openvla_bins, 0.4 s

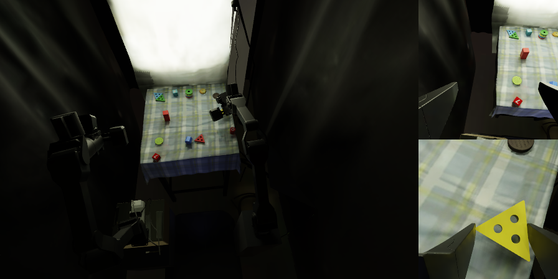R 76 -153 1150, -25 1 97, 88 -41 23, 50. L -360 -17 711, -13 -30 95, 98 -16 8, 86. Camera 933, -3 -54 -84

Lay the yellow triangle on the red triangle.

96 181 84 125 85 56 21 128 128 128 128 128 128 255
